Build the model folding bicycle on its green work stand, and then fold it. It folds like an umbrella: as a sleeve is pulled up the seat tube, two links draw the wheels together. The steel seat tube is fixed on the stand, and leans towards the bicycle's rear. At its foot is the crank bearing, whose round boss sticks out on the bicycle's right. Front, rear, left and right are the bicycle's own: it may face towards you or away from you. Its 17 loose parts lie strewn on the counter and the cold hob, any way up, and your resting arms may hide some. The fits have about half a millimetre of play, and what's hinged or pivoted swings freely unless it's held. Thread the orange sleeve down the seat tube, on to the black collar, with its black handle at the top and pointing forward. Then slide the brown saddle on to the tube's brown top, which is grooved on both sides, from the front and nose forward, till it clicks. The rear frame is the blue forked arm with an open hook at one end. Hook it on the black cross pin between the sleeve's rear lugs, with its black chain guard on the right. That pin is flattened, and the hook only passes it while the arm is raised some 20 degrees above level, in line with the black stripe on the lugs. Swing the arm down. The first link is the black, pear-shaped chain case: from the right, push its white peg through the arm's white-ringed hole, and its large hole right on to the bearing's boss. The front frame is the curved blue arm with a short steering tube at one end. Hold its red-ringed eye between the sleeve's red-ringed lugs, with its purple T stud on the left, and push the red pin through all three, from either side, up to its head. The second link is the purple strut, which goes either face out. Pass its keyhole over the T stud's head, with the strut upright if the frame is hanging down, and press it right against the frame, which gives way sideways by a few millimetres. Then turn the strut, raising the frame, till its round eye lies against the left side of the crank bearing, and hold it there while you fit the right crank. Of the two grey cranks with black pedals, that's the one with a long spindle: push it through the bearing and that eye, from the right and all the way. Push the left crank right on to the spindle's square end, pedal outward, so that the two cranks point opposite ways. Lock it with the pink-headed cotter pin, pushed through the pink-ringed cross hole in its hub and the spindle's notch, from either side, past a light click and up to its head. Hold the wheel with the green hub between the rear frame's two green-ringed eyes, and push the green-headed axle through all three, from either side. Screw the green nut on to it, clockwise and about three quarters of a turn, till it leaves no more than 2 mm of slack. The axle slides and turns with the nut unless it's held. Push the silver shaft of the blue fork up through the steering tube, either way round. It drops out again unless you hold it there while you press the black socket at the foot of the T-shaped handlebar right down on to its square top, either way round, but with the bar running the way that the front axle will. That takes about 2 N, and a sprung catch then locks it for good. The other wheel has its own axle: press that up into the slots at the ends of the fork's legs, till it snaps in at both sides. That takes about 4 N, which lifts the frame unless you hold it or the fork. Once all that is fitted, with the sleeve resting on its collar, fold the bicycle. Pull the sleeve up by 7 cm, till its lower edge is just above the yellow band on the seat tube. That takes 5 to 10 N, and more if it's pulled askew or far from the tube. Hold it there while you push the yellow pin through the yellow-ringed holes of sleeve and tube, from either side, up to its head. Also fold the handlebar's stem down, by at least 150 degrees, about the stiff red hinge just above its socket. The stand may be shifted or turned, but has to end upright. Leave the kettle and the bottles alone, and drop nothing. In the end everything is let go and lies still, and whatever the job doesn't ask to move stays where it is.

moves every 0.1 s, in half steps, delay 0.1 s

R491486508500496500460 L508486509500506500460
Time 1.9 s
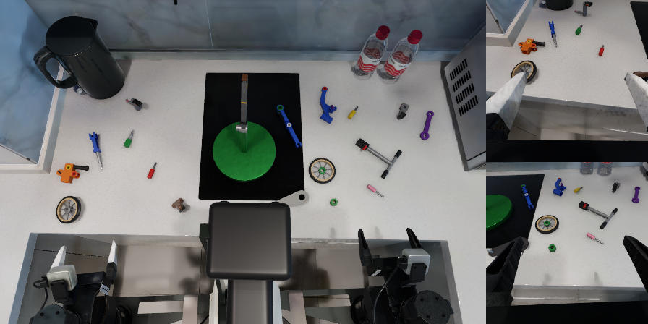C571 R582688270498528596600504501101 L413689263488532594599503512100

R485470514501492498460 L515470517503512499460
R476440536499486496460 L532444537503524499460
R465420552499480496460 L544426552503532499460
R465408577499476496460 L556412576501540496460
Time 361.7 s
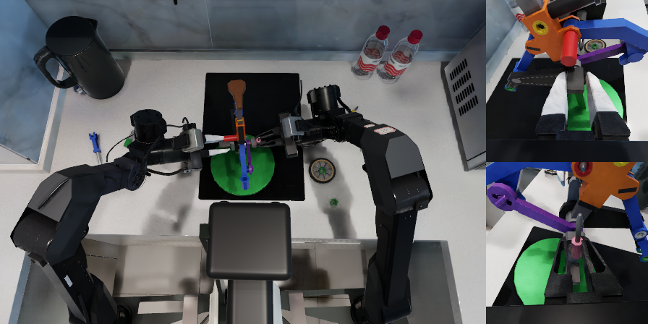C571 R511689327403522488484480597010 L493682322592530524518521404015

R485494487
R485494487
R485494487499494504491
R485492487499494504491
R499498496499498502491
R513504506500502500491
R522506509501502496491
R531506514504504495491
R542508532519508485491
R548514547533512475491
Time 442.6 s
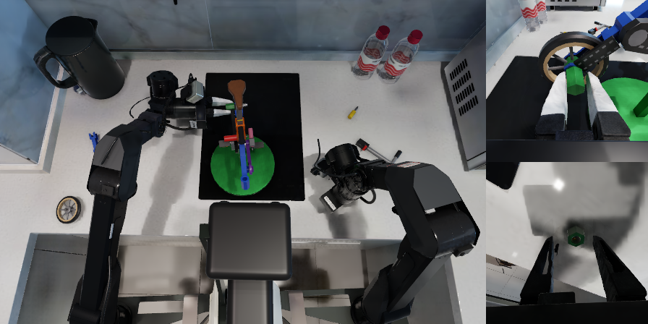C571 R566728297501600502582498557037 L494699356599515509509501400016

R503528499 L495502503
R504518499 L495502503
R504508501 L495502503
R504506501 L496502501
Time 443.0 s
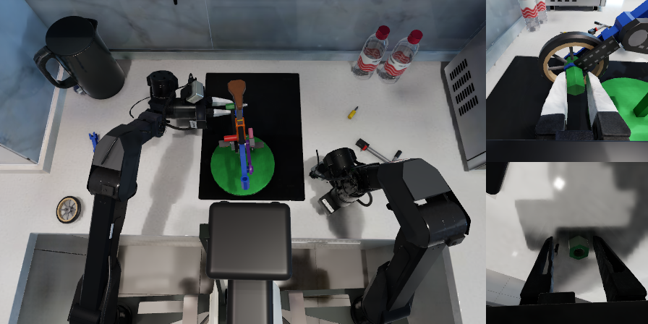C571 R566733296501600501582499557037 L494699356599515509509501400016

R504504501499500502464 L496502501
R502504501499500502464 L495500503
R504502501500502500479 L495500503
R504502501500502500483 L495500503
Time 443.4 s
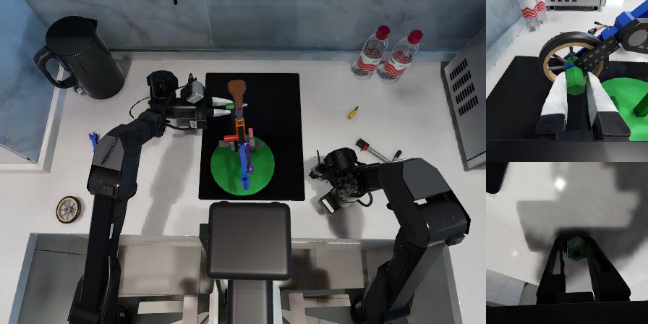C571 R566733296500600501582499557019 L494699356599515509509501400016

R504502501500502500483 L496502501
R504502501500502500483 L495502503
R504502501 L497500503
R504504501 L497500501
R504502501 L497502501
L496502501
hold
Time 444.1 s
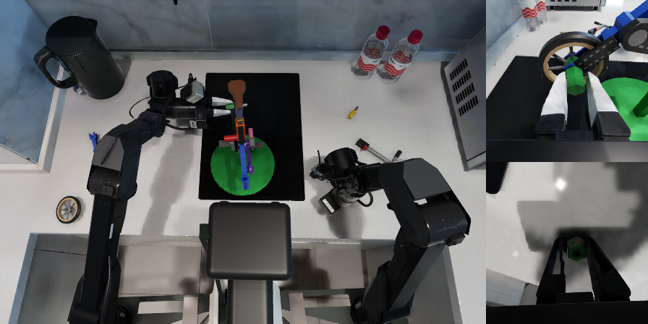C571 R566733296500600501582500557019 L494699356599515509509501400016

hold
L497502501
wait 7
R499494502
R499486502
R493470508501496503490
R488458517505492506490
R468456542510478516490
R453462561512468523490
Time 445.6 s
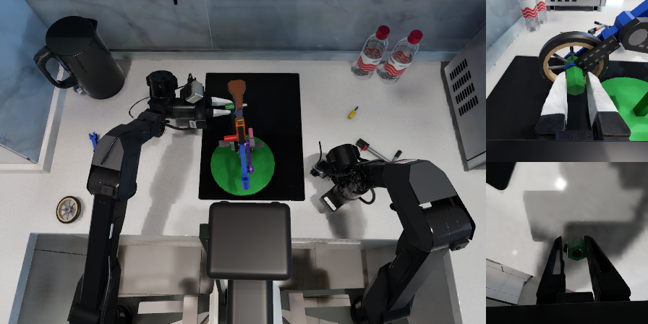C571 R565729298497600501579502561019 L494699356599515509509501400016

R433476592521452532490
R416490612528436538490
R413496621536432539490
R413496623543430537490
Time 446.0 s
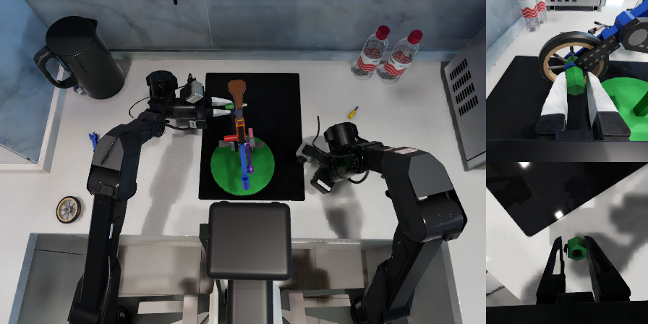C571 R551724316471595510548505587019 L494699356599515509509501400016

R419488617550430535490
R421486611554432534490
R427478599559436531490
R429474591562438530490
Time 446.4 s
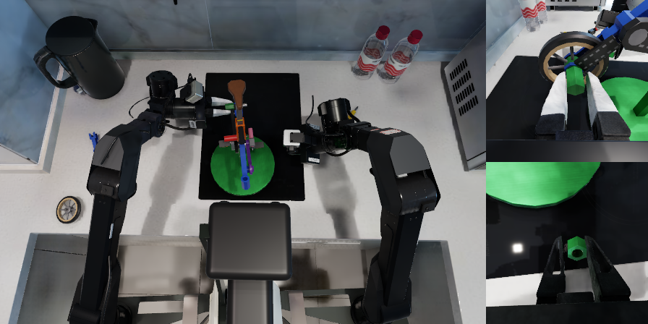C571 R535721337441578519500476597019 L494699356599514509509501400016

R430466576566440529490
R430462568569442528490
R435458553571444529490
R437456547574446530490
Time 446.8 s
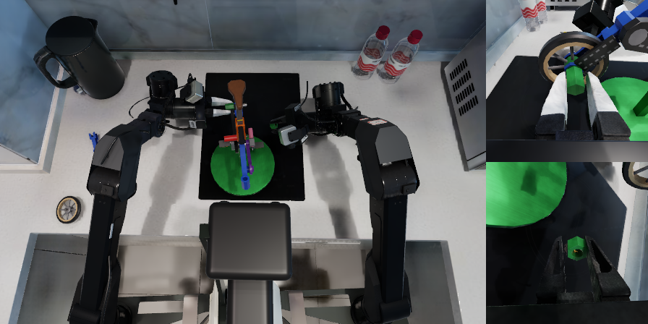C571 R521714351418553520472432567019 L494699356599514509509501400016

R447458536577452529490
R451460529577454529490
R459462516576458526490
R463466509573462527490
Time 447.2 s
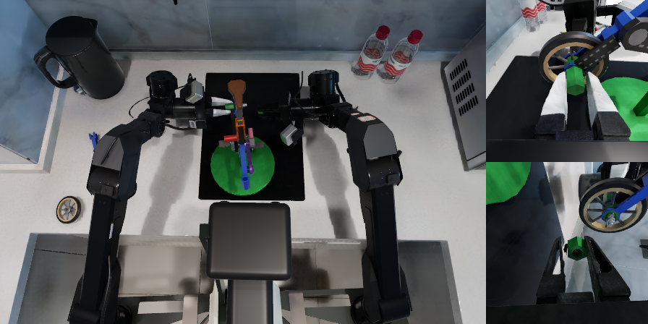C571 R512706358404526511474404509019 L494699356599514509509501400016

R470470501566466525490
R473474498560472523490
R481480494546478519490
R483484493535482515490
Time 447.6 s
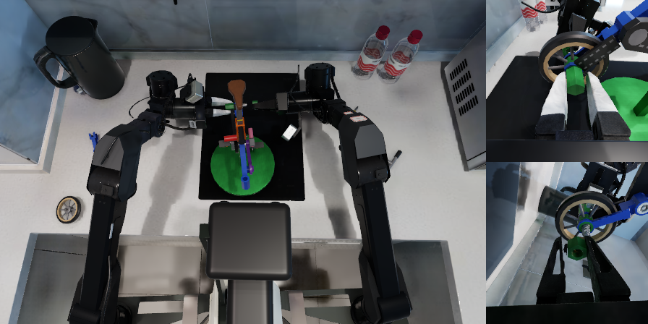C571 R509701359400508497493408461019 L494699356599514509509501400016

R487488494520490510490
R489492494509494505490
R492496493
R491494495
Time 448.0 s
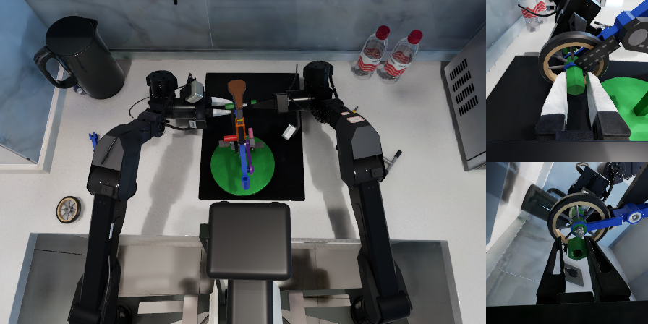C571 R508700358400504492501414449019 L494699356599515509509501400016

R491494495
R491494495
R491494495
R491494495
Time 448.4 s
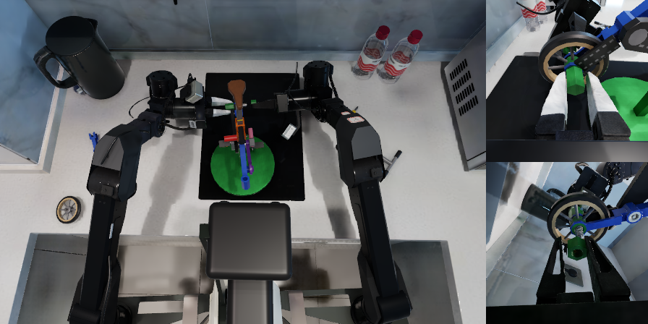C571 R508700359400504492501414449019 L494699356599515509509501400016

R492496493
R492496493
R493496496
R495496496
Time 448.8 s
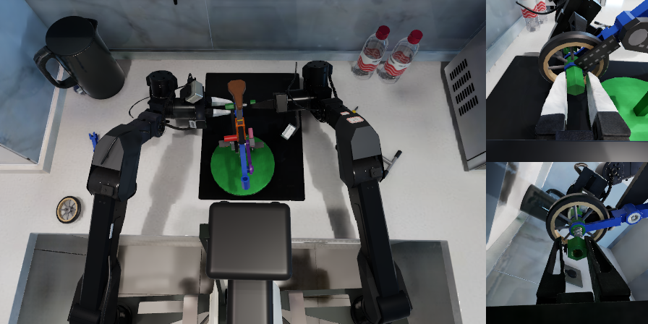C571 R507700358400503492501414449019 L494699356599514509509501400016

R495496496
R495496496
R495496496
R495496496
R495496496
R495496496
R497496497
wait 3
R500500500494500498490
R499502502489500496490
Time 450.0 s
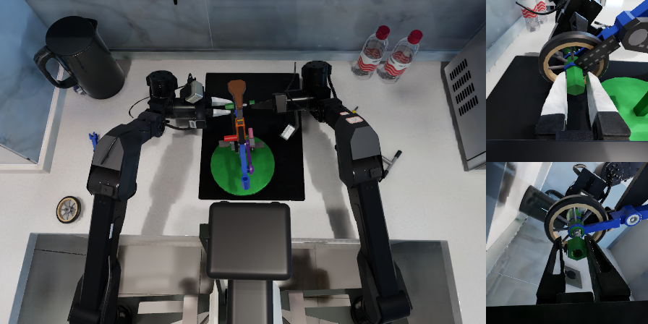C571 R507699358400503491502413450019 L494699356599515509509501400016

R497500503485500495490
R495500503478498495490
R494500500482498496490
R494500500489498496490
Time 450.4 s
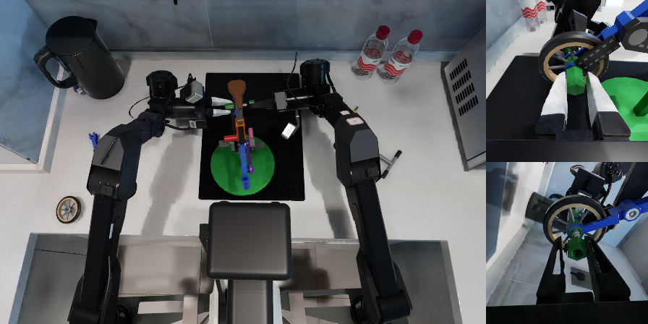C571 R506699358401505490500408460019 L494699356599515509509501400016

R496500501492500498490
hold
hold
hold
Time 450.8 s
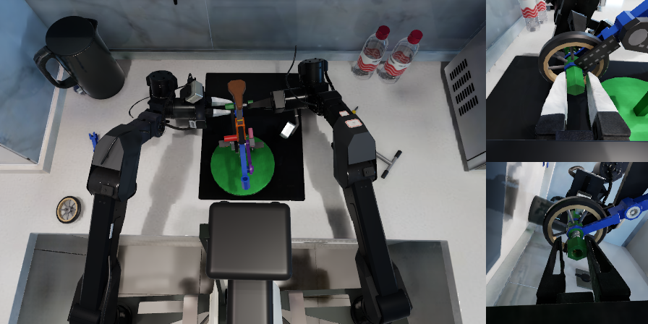C571 R506699358401505489499406465019 L494699356599515509509501400016

hold
hold
R500500500
R500498500
hold
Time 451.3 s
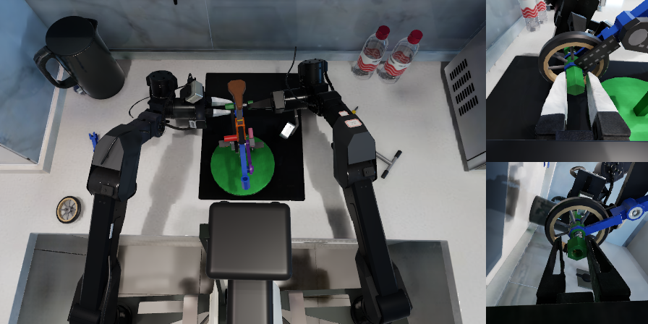C571 R506700358401506489499406465019 L494699356599515509509501400016

R500494500
R500494500
R500494500
R499496502
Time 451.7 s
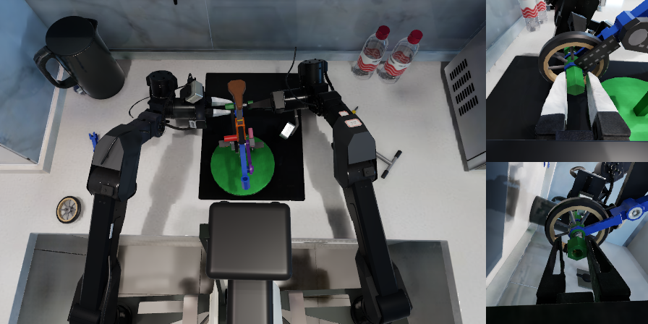C571 R506699358401506489499406465019 L494699356599515509509501400016

hold
hold
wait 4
R501502498
R501504498
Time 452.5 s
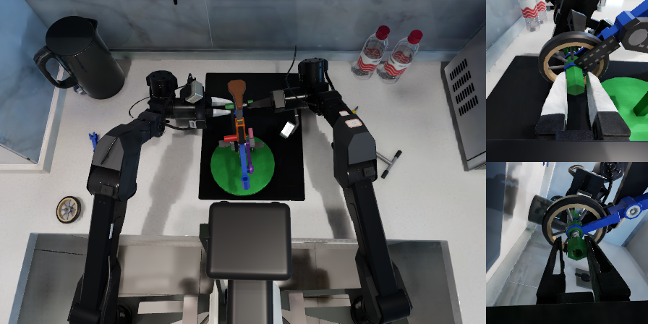C571 R506699358401505489499406465019 L494699356599515509509501400016

R501504498
hold
R497496501
R496496501
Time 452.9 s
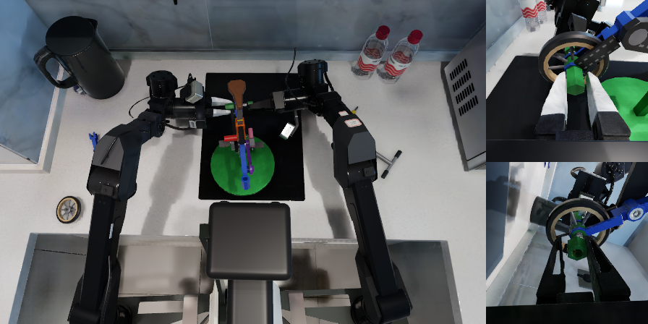C571 R506700358401506489498406466019 L494699356599515509509501400016

R494498500
R496498501
R498498499
R498500499
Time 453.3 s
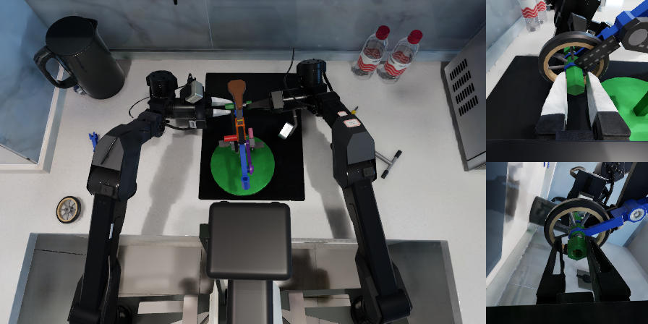C571 R505700358401506489499406465019 L494699356599515509509501400016

R497498497
R497498497
R497498497
R496498499
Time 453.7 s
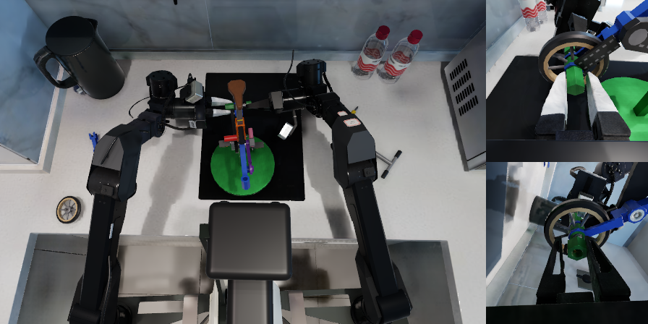C571 R505700358401506489498406465019 L493699356599514509509501400016

R494498498
R494498498
R492500498
R492500499
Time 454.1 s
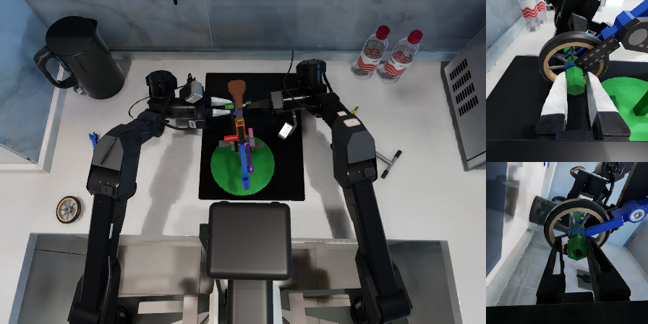C571 R504700358401506489498406465019 L493699356599514509509501400016

R492500499
R492500498
R496502499
hold
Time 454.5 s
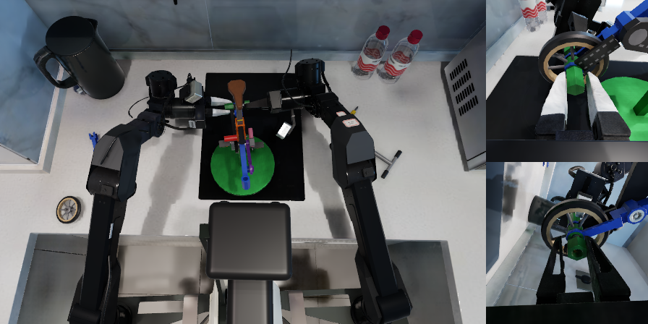C571 R503699358401506489499406465019 L493699357599514509509501400016

hold
hold
hold
R497502497458500495490
R493500496413502491490
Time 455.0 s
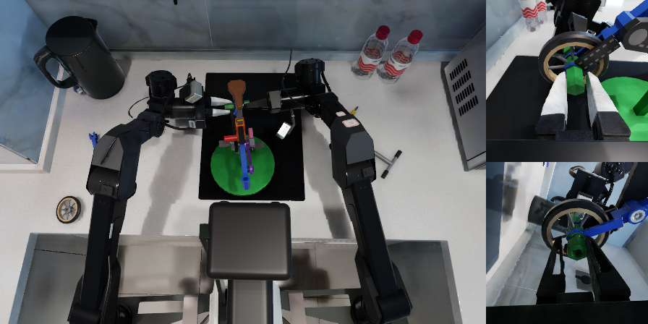C571 R503699358401506489498404471019 L493699357599514509509501400016

R493498496399504489490
R495498496401504489490
R495500496401504488490
R495502496401504488490
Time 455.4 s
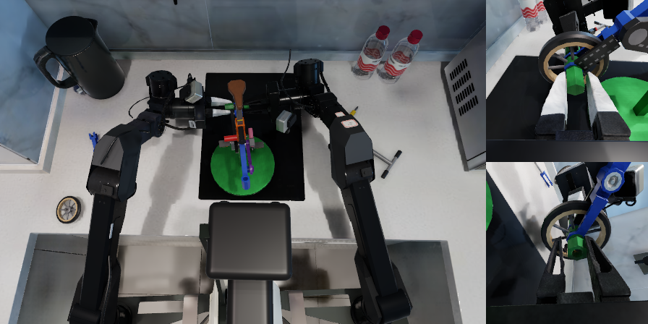C571 R503699357401505488490410543019 L493699356599514509509501400016

R495500496399504489490
R497500497399504489490
R497500497401504488490
R497500497399504487490
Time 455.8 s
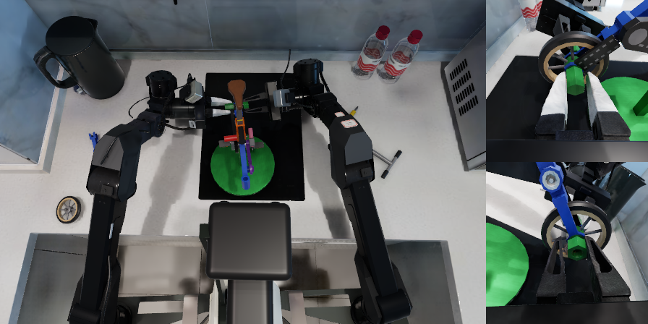C571 R502699357401505488487466593019 L493699356599514509509501400016

R495500496399504487490
R495500496401504488490
R495500496401504488490
R495500496399504489490
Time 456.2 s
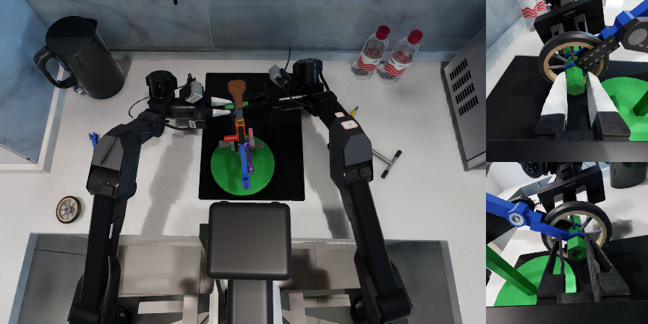C571 R502699357401506488492541591019 L493699356599514509509501400016

R495500496399504489490
R495500496401504489490
R495500496401504489490
R495498496401504488490
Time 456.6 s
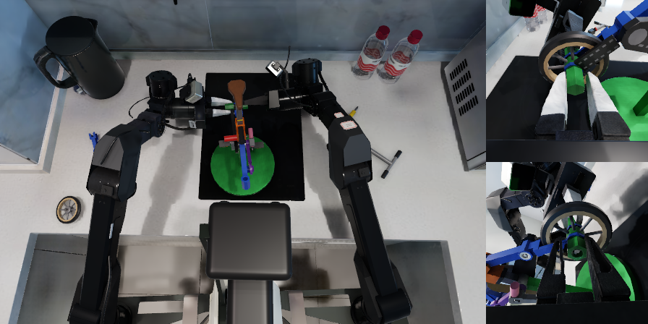C571 R502699357401505488500593536019 L493699356599514509509501400016

R495500496399504487490
R495500496401504488490
R495498496401504489490
R497498497399504489490
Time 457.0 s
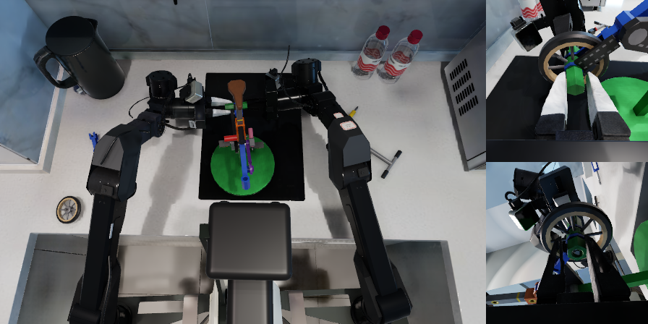C571 R501699357401505488510592462019 L493699356599514509509501400016

R495498496401504488490
R495500496401504488490
R495498496399504489490
R495498496401504489490
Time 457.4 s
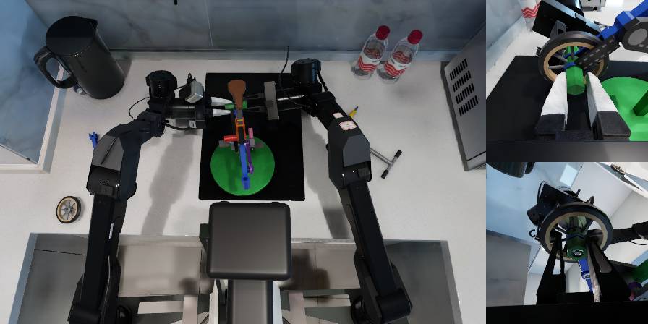C571 R501699357401505488513538408019 L493699356599514509509501400016

R495500496401504488490
R495500496401504488490
R497498497444502493490
R500500500500500500490
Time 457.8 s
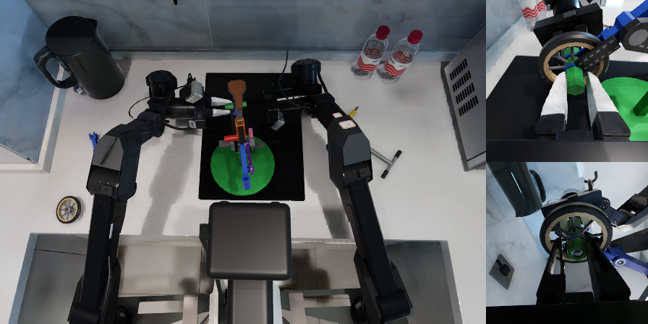C571 R501699357401505488510471405019 L493699356599514509509501400016

R500500500500500500490
hold
hold
hold
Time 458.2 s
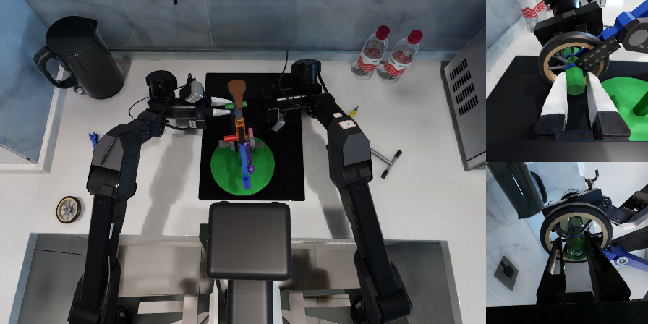C571 R501699357401505488510469405019 L493699356599514509509501400016

hold
R500504500498500499523 L500496500
R501508498496500499523 L502494501
R508506501498500499518 L502494501
R514506502
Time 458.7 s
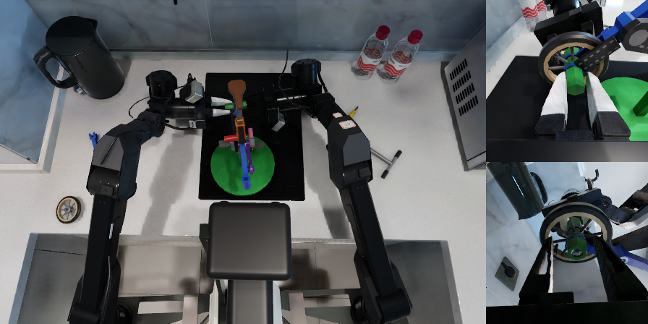C571 R501699357401505488510468406039 L493699356599515509509501400016

R511506504541500504500
R507504504581498509500
R507504504591498510500
R507500504591498510500
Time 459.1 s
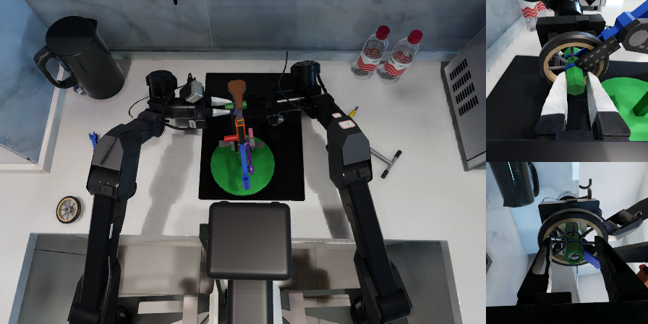C571 R501701356401505487513504401040 L493699356599515509509501400016

R507500504593496511500
R507498504593496511500
R506498506593496513500
R507502504591498512500
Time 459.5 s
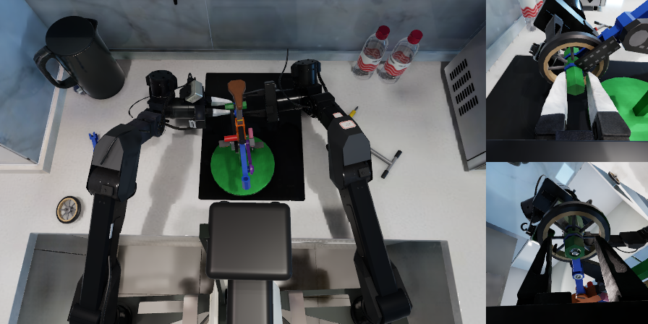C571 R501700357401505487512568428040 L493699357599515509509501400016

R507504504591498510500
R506506502591496510500
R507500504591496510500
R507500504591498510500
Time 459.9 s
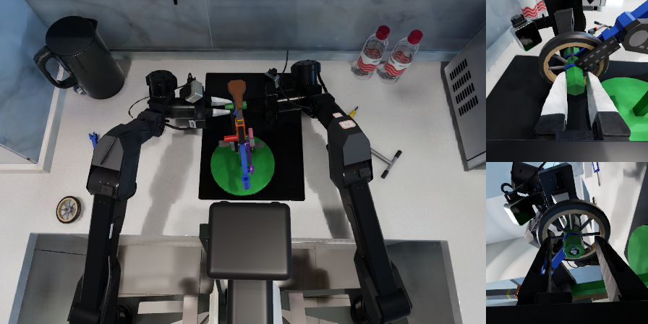C571 R501700357401504487506599489040 L493699357599515509509501400016

R505506504551500506500
R505506504513500500500
R507500504
R506498506
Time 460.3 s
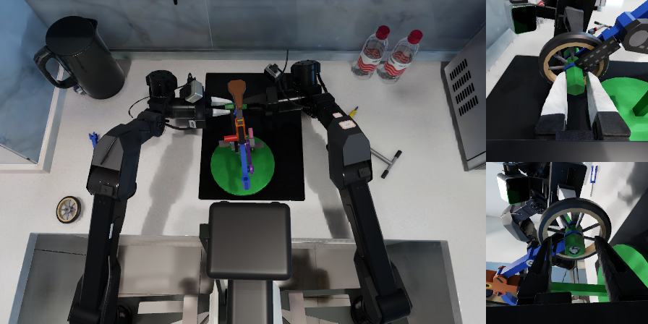C571 R501700357401505487502598519040 L493699357599515509509501400016

R505504504
R505506504
R505504504
R505504504
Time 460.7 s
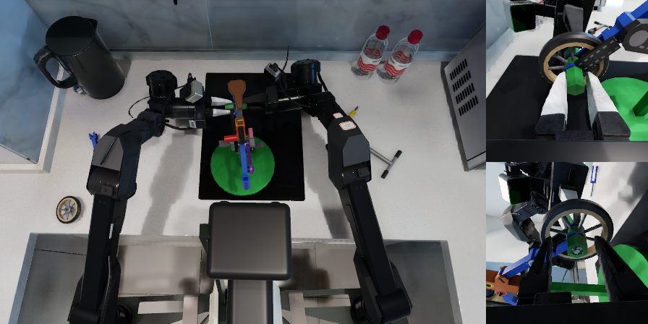C571 R501700357401505487502598519040 L493699357599515509509501400016

R505504504
R505504504
R505504504
R505502504
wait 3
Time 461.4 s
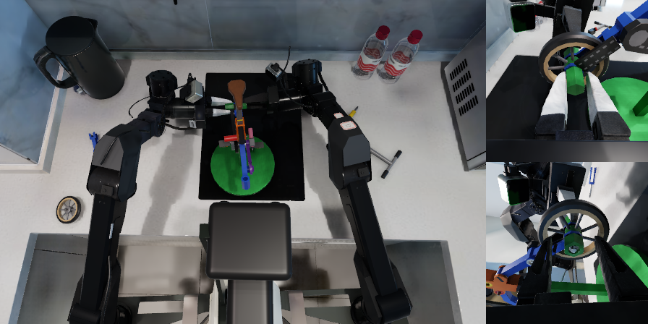C571 R502700357401505488503598520040 L493699357599515509509501400016

hold
hold
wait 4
R494500498497500501500
R490500497
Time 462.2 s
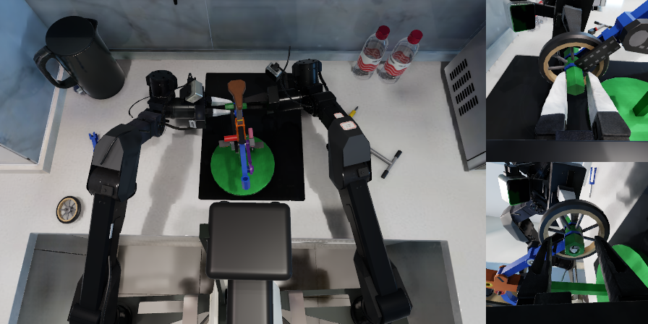C571 R502700357401505488502598519040 L493699357599515509509501400016

R491500495497500501460
R494494498499500502460
R496498501501502498475
R496504499499502497482
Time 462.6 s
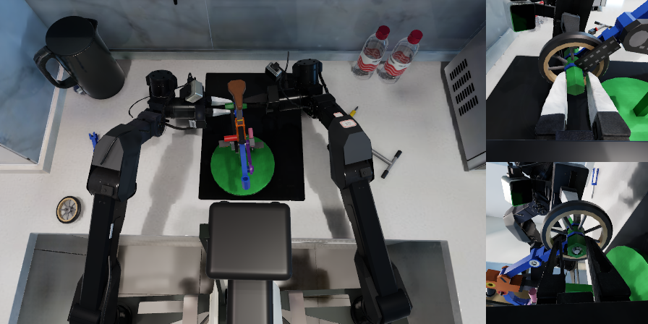C571 R502699357401503488501598519019 L493699357598515509509501400016

R496504501499502497483
R497504501498502499482
R497504501
R496504501
